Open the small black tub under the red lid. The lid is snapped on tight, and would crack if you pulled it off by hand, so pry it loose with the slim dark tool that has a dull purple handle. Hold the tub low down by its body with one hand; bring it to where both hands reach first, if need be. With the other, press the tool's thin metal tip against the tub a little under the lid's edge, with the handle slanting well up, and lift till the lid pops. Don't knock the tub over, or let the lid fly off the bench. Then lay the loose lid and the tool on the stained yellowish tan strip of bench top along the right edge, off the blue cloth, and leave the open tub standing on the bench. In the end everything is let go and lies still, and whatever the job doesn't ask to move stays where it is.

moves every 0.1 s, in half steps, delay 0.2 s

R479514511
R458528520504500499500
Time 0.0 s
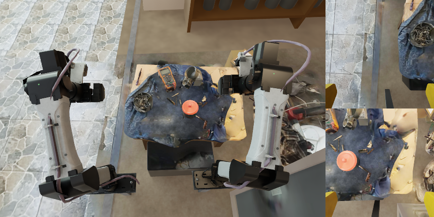C563 R562651349499588547600502498094 L425650343498589546600501502094

R442540530506502499491
R441540528506506499491
R443534528508510499495
R464522517506512499500
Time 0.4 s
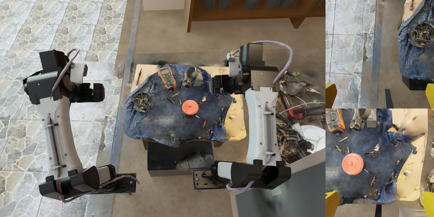C563 R552657354497588548600502504086 L425650343498589546600501502094

R464524519506512499493
R457530528506510499493
R444540534506508499500
R461538526502510498500
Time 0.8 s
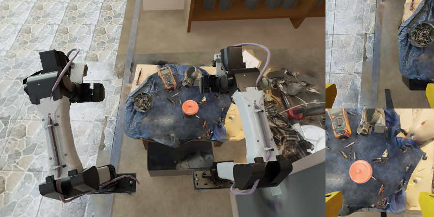C563 R544661359497585552600502503080 L425650343498589546600501502094

R461542528500510498494
R456540532504510497494
R445546538506508497500
R461540526502508498500
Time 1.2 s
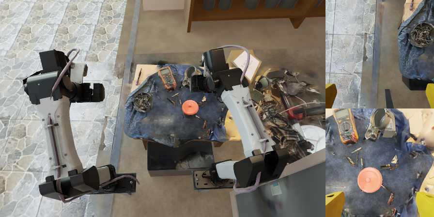C563 R533668365497584554600502503074 L425650343498589546600501502094

R463540525502508498494
R454538531506508497494
R440546537506506497500
R461538524504508497500
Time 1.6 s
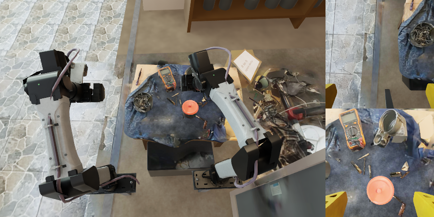C563 R524673370497583556600502503069 L425650343498589546600501502094

R463530527506508497493
R455520537510508499493
R438522545512506500500
R453512537512506500500
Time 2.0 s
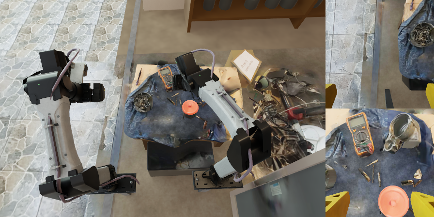C563 R516679375498582558600501502063 L425650343498589546600501502094

R453504539514506502494
R448504544514506502494
R436518549514506502500
R454514535510506501500
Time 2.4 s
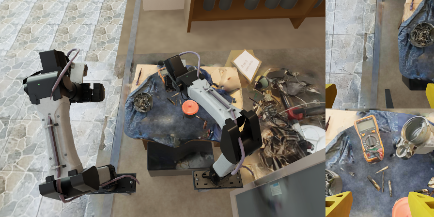C563 R508683380498579561600501502058 L425650343498589546600501502094

R454514535510506501493
R447508542512506502493
R432516550514504502500
R452514535510504501500
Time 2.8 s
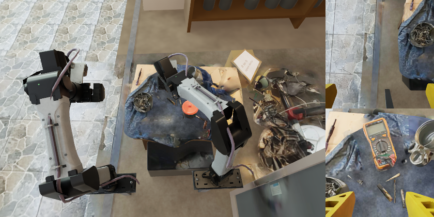C563 R500689385498578563600501502051 L425650343498589546600501502094

R454514535510506501494
R445510542514506502494
R430516550516506502500
R452514533510504501500
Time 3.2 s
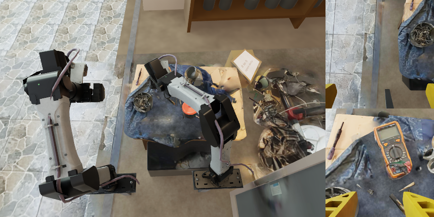C563 R491694390498576565600501503046 L425650343498589546600501502094

R454516535510506501494
R448510544512506502494
R430516550514504502500
R450516533510504501500
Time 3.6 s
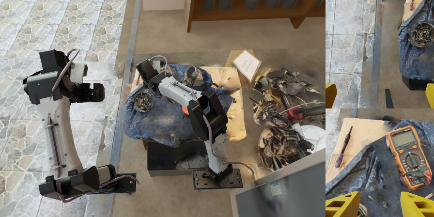C563 R483699395498574567600501503041 L425650343498589546600501502094

R452518533510504501494
R447516542512506502494
R438520547514506502500
R443532540510504501500
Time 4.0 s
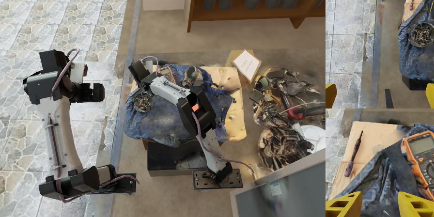C563 R473705402498572569600500503036 L425650343498589546600501502094

R455532537510504501500
R464524533508504503500
R474516528508506503500
R475510524508504503500
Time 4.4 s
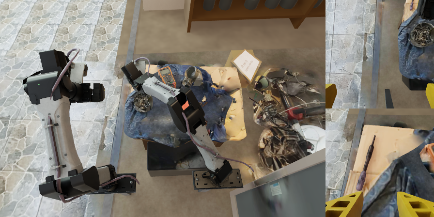C563 R466711406498571570600500503036 L425650343498589546600501502094

R479510521508504501500
R480508517506504501500
R484510514506504501500
R486508512506504501500
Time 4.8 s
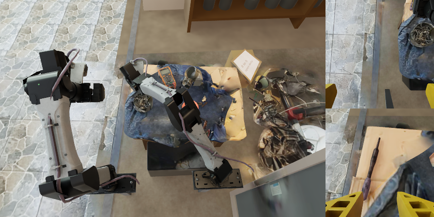C563 R464714409498570571600500503036 L425650343498589546600501502094

R486508512506504501500
R486508514506504501500
R486506512504504501500
R489502510
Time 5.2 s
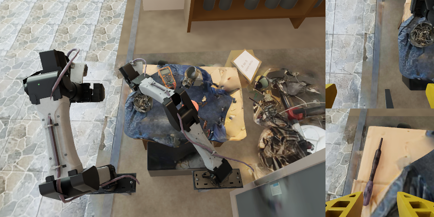C563 R463716410498570571600500503036 L425650343498589546600501502094

R493500505
R494498503
R494498503
R494498503
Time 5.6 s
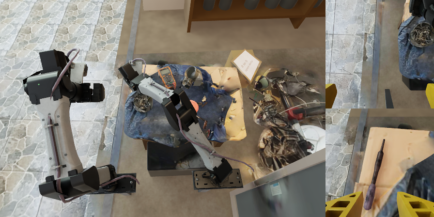C563 R462717411498570572600501502036 L425650343498589546600501502094

R494498503
R494498503
R494500503
R496500501
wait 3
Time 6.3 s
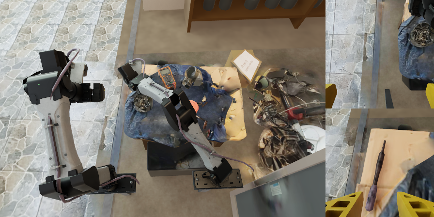C563 R461716411498569572600501502036 L425650343498589546600501502094

R501510520508502499500
R503518538516502498500
R506534558520500497495
R514546569521500493495
R517534552515500492500
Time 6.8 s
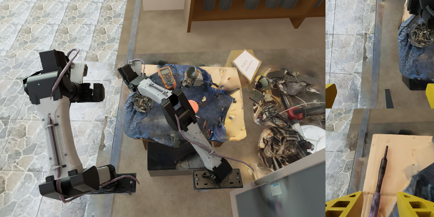C563 R459719415497564577600504501033 L425650343498589546600501502094

R525532549511502490500
R522522554511502494500
R515522550508500497500
R517532538
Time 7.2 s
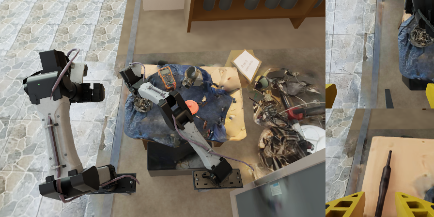C563 R459726423498558581600502501031 L425650343498589546600501502094

R518526526
R518522514497498494500
R519530507495498493500
R521534507493498493500
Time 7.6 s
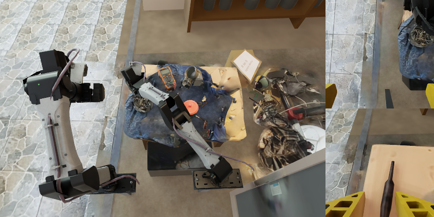C563 R459728426498556583600502501031 L425650343498589546600501502094

R521536505493498493500
R521536505493498493500
R521536505493498493500
R521536505493498493468
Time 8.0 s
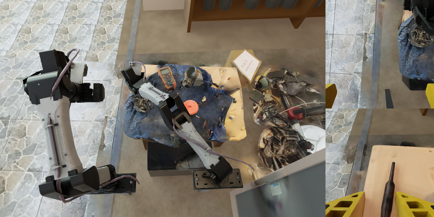C563 R459728427498556583600502501031 L425650343498589546600501502094

R523536503493498493468
R523536503493498493489
R523536503493498493490
R523536503493498493490
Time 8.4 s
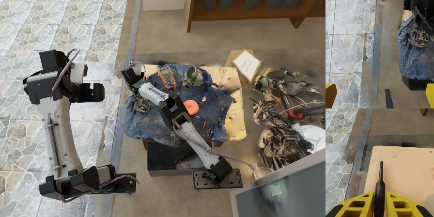C563 R458728427498556583600502501011 L425650343498589546600501502094

R514522500491498493490
R508510497491498495490
R506510499492498497490
R504510501
R505510503
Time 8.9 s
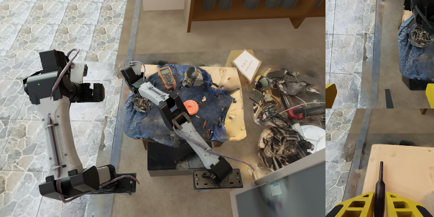C563 R459728426499558582600500501011 L425650343498589546600501502094

R504510501
R505510503
R504510501
R505510503
R504510501
R504510501
R504510501
R504510501
R505510503
R505510503
R505510503
R504510501
R505510503
R504510501
R504510501
R504510501
R504510501
R505510503
R504510501
R504510501
R504510501
R504510501
R501480506501496504490
R497450508505496509490
R497440508507496509490
R497412506510498511490
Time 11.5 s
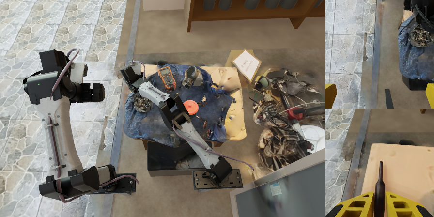C563 R459728426499558582600500501010 L425650343498589546600501502094

R497382506514498512490
R495376509516500512490
R512366498514494510490
R531366488509488507490
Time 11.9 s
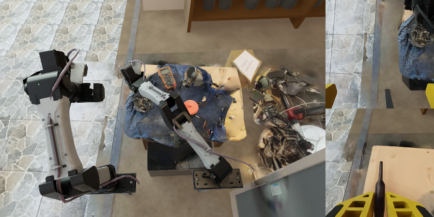C563 R459724426498556583600502502010 L425650343498589546600501502094

R530384486507488505490
R542396480504484501490
R554416466500482498490
R564428451493478493490
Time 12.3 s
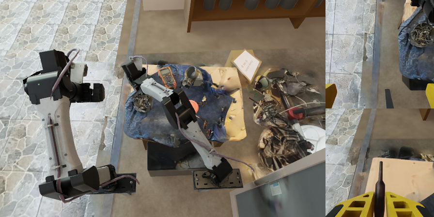C563 R462712423494555583600503505010 L425650343498589546600501502094

R548428467497480496490
R544424466500478498490 L512508500504504499500
R549428457497476496490 L526516500506506497500
R559432445495474495490 L538522497508510497500
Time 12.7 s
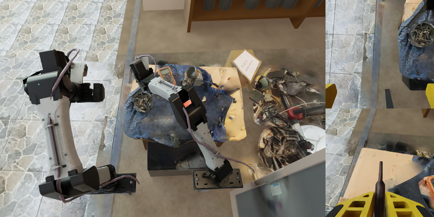C563 R471709415490561579599499513010 L425651343498589546600501502094

R545434461500480498490 L532510496508508497500
R549438459498478498490 L542516494511510494500
R554448450495474497490 L556526498517512492500
R564452441493472493490 L572538494517516490500
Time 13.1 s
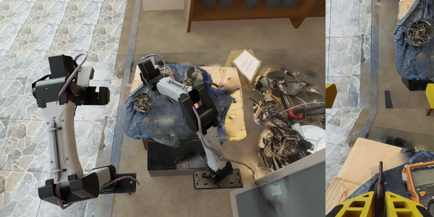C563 R480705407485566574597496523010 L431656344502586550600501495094

R549452457497476496490 L557524492511512490500
R546452455498474498490 L557526492511512488500
R553460446495470497490 L562532497514514488500
R566464436493468495490 L574540494514518488500
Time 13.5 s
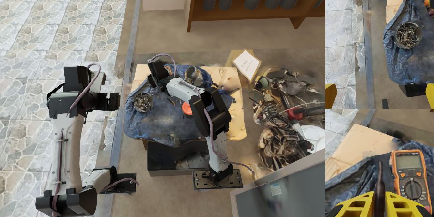C563 R489702400481570569594493532010 L440662344509582556599499487094

R548460455498474498490 L553526491511512490500
R544462453500472500490 L553528493509512491500
R549470445498468498490 L560532496513512490500
R564474435494466497490 L570542494515516490500
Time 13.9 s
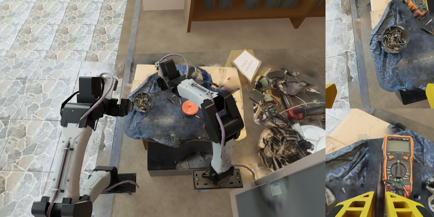C563 R497700394478573564591492541010 L449667344516578560598497478094

R546470453500472498490 L545530492509508491500
R542468454500468500490 L543530492509508493500
R547474443496466499490 L554532497513510492500
R562476435494464497490 L566542495513516492500
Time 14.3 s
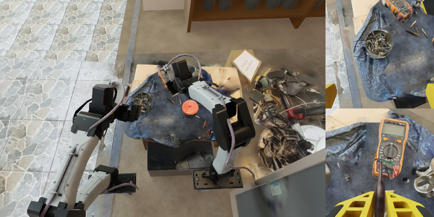C563 R507699387474578557586492551010 L459673344525573564595494469094

R562472437498462498490 L566548493513514492500
R558470437500460500490 L564546493513514492500
R558474435498458500490 L564546493513514492500
R558472435498458498490 L564546493513514492500
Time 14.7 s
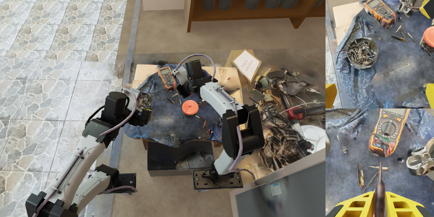C563 R520698378471583547579493561010 L472681344536565567590494457094

R556472438500456500490 L566550495513516494500
R555468442504456499490 L564558493512514496500
R553470448504458501490 L562560493510514497500
R552474450506458501490 L562560493510516497500
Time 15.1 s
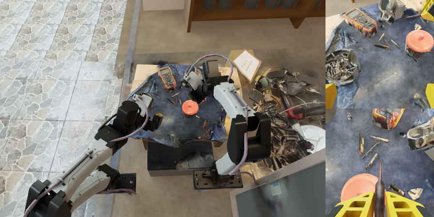C563 R532698367468588534569497573010 L484687344547555569584494447094

R549474459506458501490 L562558493510516497500
R546480467510460501490 L564562493510516499500
R541488478512462502490 L563562491510518499500
R539498478510466503490 L561562491510516501500
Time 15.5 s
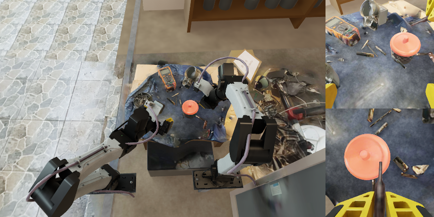C563 R544699358465591521556502583010 L498696344558545568577495437094

R541518478506466503490 L558566496510516501500
R543532478505468503490 L553566503508514503500
R532530481503472504490 L537558503505510505500
R522526481503476504490 L529548506503508506500
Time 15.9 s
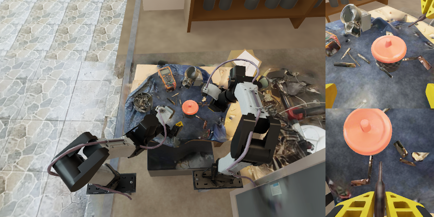C563 R552702355465592517546501589010 L508704345564538566573497431094

R513522480503480504490 L530532512504506501500
R513522480501484506490 L531528518
R509520479501486506490 L531512518504504499500
R505518479499488506490 L529502516506504499500
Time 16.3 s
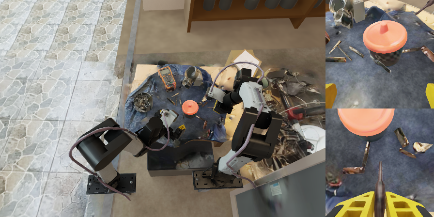C563 R557705354465592515538500592010 L510714346564541565571498430094

R501514480499490506490 L529498516506504497500
R500512482499492506490 L526500515506504497500
R500512482499494506490 L524502513506504497500
R498510482499496506490 L522498511506504497500
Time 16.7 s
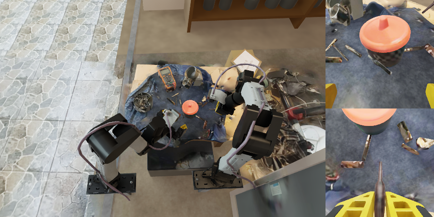C563 R559707354464593513534500594010 L512716348564541564571499430094

R498508482499496506490 L522498513506504499500
R496506482 L524498513506504497500
R496506482 L522496513506502497500
R494506485 L517494508
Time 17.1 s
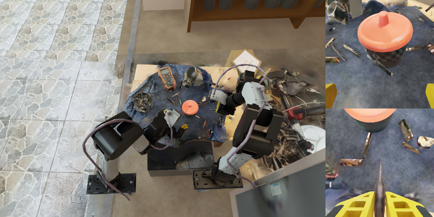C563 R560708353464593513533500594010 L514718349564541565571499430094

R494506485 L517490506
R494506485 L515488508506502497500
R494504485 L515488508
R494504485 L515488508
R494502487 L515488508
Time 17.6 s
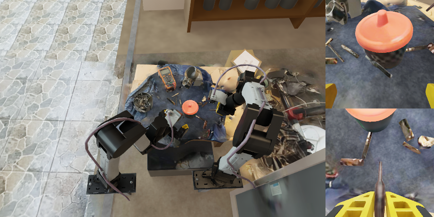C563 R560708353464593512533500594010 L514719349565541564571499430094

R492502489 L513488508
R492502489 L513488508
R492502489 L513490506
R492502489 L513488506
R492502489 L513490508
R493498493 L513490506
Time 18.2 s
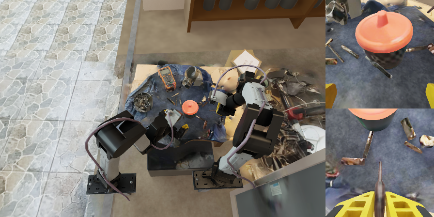C563 R560709352464593511533501594010 L514719349565541564571499430094

R495496497 L513490506
R496494501 L513490506
R498494500 L513490506
R498494500 L513490506
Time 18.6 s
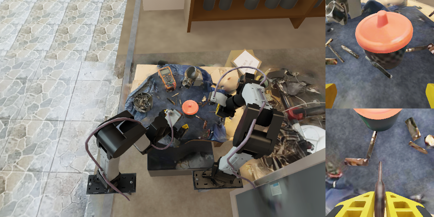C563 R559709351462592511532502595010 L514719349565541564571499430094

R498494500 L511492507
R498494500 L507494505
R498494500 L502496502
R498494500 L502498502
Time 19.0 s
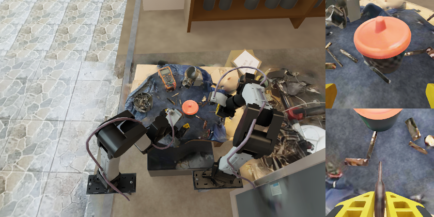C563 R559709351462592511532502595010 L516718350565539565570499429094

R498496500
R498496500
R500496500
R500496500
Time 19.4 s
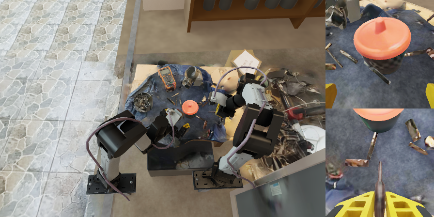C563 R559709351461592511532503595010 L516717350565539565570500429094

R500496502
R500496502
R500496500
R500494502 L507504509494508499500
R500496502 L514508516489516495500
R500494502 L532514526485522492500
R500494502 L537522535485522492500
R500494502 L549526532487518494500
R500494502 L554528525491512495500
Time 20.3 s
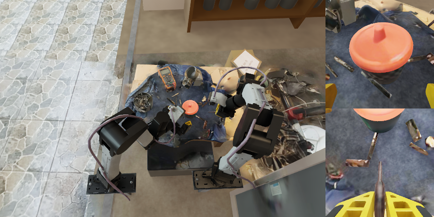C563 R559709351461592511532503595010 L522719356571540558565495424094

R500494502 L543526520494508497500
R500496502 L533524518492504499500
R500496502 L526520511492502499500
L523514507494502499500
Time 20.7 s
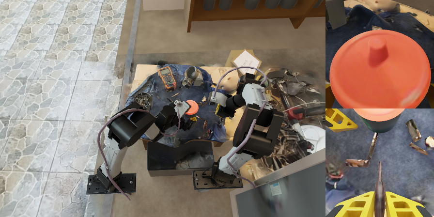C563 R559709351462592511532502595010 L528723361573540556563493423094

L516514502494502499500
L510512501494500499500
L504512499494500499500
L502510498494500499500
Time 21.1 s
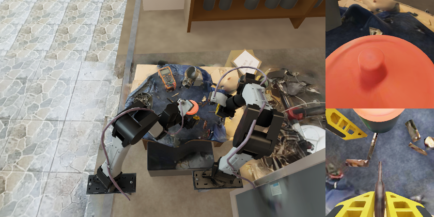C563 R559709351462592511532502595010 L531724363573540555562493422094

L499508496494500499462
L499506496494500499462
L499506496494500499481
L501504496494502499481
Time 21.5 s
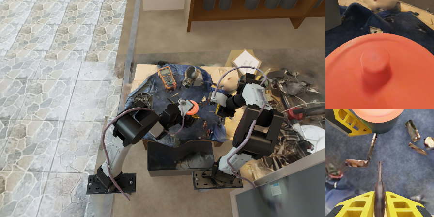C563 R559709351462592511532502595010 L531724363573540555563493422075

L501504496494502499481
L502474498499502494490
L504444499503502490490
L504440499504502487490
L506410503510502483490
L511382505515502478490
L511378507515502478490
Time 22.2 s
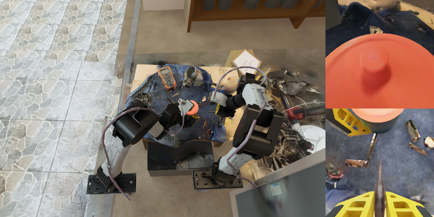C563 R559709351462592511532502595010 L531724363573541555563493422075

L488382504516498482490
L463398497512496488490
R488496498504502497490 L438422486507494495490
R475490495506502497490 L423436484506492499490
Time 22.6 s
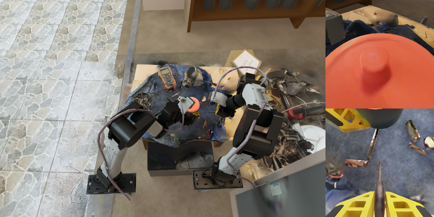C563 R559709351462592511532502595010 L530715362574536557562494422075

R468490490 L422444489506490501490
R455502484 L421448487506490503490
R448516475 L421448485507492505490
R448520471492502501490 L428448488506492503490
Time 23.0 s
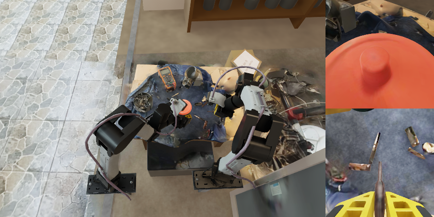C563 R554706350463592515532498595010 L516715357568544558566496425075

R443518470492504501490 L434460493510492501490
R435520469492504501490 L440474492512492498490
R434518473492504501490 L455508494508494499490
R441518482492506499490 L471530498506496499490
